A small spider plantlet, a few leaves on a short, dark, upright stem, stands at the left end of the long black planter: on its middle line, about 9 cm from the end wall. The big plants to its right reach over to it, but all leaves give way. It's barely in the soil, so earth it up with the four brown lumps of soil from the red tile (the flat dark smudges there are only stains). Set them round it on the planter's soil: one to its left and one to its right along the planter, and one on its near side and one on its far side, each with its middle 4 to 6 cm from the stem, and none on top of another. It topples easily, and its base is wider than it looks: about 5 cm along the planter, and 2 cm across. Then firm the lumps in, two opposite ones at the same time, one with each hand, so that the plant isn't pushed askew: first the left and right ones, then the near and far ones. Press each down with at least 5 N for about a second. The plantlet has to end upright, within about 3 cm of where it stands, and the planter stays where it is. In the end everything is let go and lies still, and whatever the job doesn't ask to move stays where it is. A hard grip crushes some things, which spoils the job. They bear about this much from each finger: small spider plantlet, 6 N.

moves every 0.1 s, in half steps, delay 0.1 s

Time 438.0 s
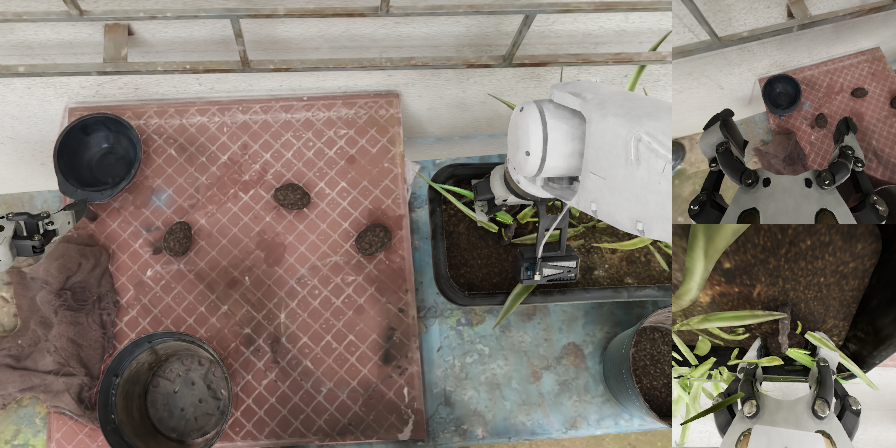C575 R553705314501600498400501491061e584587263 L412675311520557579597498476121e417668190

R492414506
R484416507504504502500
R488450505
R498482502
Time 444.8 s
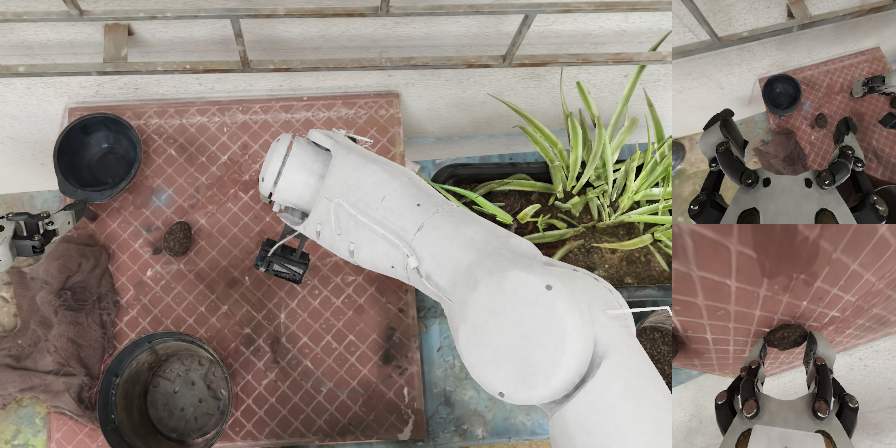C575 R482726326485597521407479529053e538622264 L412675311520557579597498476121e417668190

R502500502500500498486
R502500502500500498486
R500474500
R502448500
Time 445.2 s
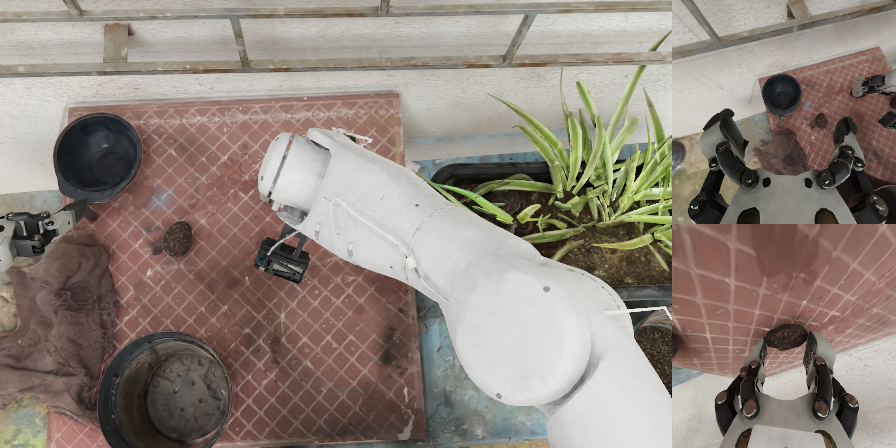C575 R482725325486597521406480529053e539619265 L412675311520557579597498476121e417668190

R510420503500498498490
R518408501498496496490
R526418497498496496490
R530432494498496496490
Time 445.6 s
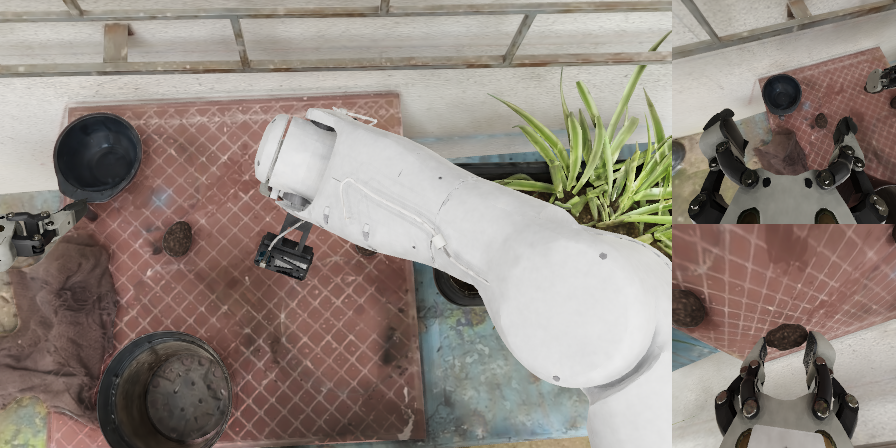C575 R485709325487597519405482527053e544608267 L412675311520557579597498476121e417668190

R522464497
R506484502
hold
hold
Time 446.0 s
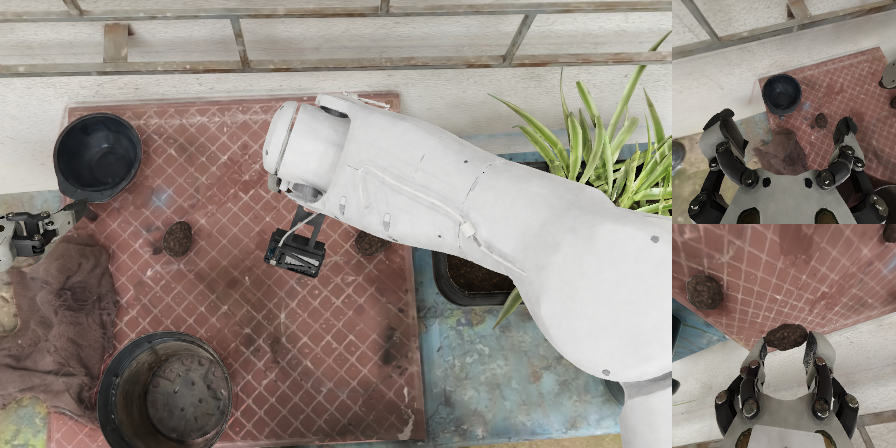C575 R487705324488598518405484526053e547602268 L412675311520557579597498476121e417668190

R502498504
R502498504
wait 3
R527490489498498498490
R553480477496494496490
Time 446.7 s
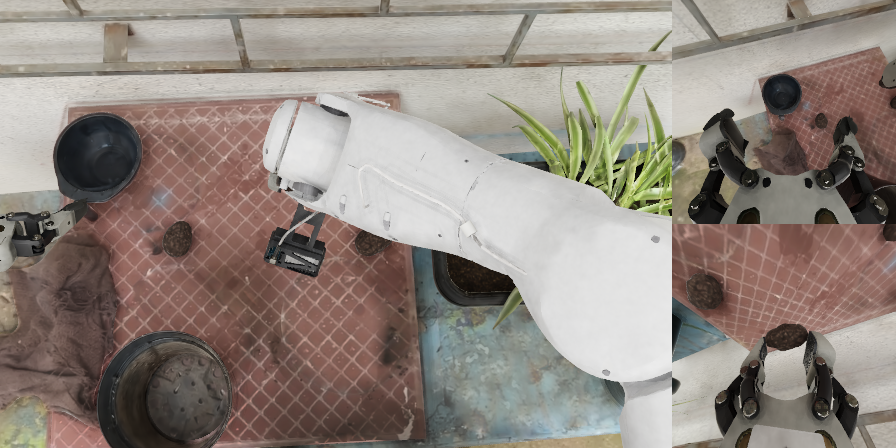C575 R489704323489598517405485526053e550600268 L412675311520557579597498476121e417668190

R547480484
R545482482498496498490
R555480473496494496490e534450494
R565476475496494496490e536442490
